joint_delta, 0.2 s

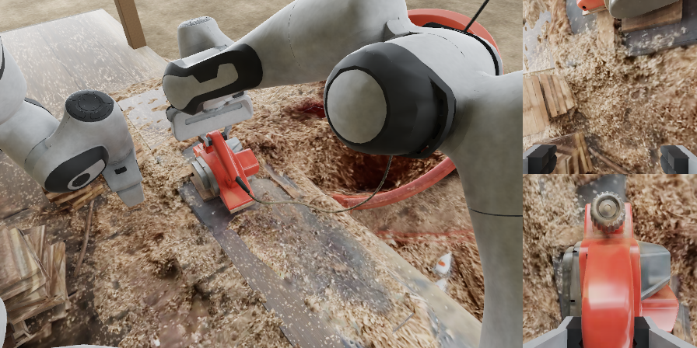R joints 22 44 16 -79 -11 117 59, 593 131 185, -7 -3 -100, 43 -90 0, 31. L joints 3 8 11 -145 54 174 67, 499 349 168, 35 20 -91, -80 -44 -40, 78. Camera -60 25 725, 69 0 -72, -4 -100 -3

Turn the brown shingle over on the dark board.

R506491499518494507504469 L497494505494500501499501
